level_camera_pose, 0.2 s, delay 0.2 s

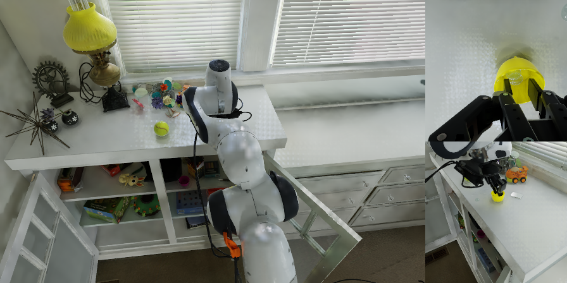R 0 755 895, -7 94 33, -98 0 -20, 26. Camera 793, 0 71 71, 100 -1 0
R500689474493594533402500480026

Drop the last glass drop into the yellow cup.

R500685473493594533402499479026
